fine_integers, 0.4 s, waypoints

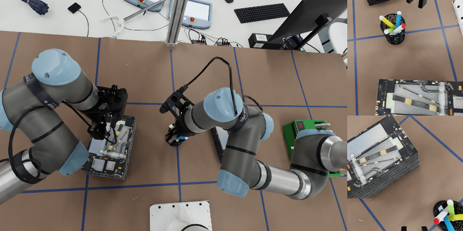R 353 73 283, 6 25 -97, 74 -66 -13, 24. L 393 274 297, -5 -26 -97, -98 19 0, 88. Camera 149 195 980, 36 -18 -92, -7 -98 17
35308,7281,28275,-26818,-11723,-2255,2399,39279,27401,29653,18666,-22552,2460,8760

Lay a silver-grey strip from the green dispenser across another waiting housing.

38574,-3907,20439,-29202,-5007,-1200,2505,39279,27398,29655,18664,-22555,2461,8760
